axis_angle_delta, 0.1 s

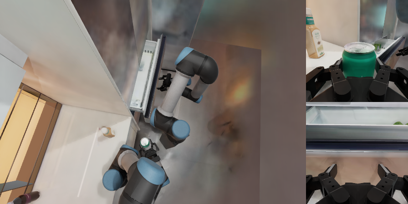R 444 -411 678, 60 56 -58, 69 -73 1, 85. L 76 -21 850, 97 -15 -16, -15 -99 1, 61. Camera -15 -25 2083, 24 -17 -96, -58 -81 0

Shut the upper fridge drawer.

right position: 4.4 4.6 -0.1; rotation: 0.99 0.12 -0.08 0.5; gripper: 8.5
left position: 0.0 0.0 0.0; rotation: -0.07 -0.55 -0.83 0.1; gripper: 2.1
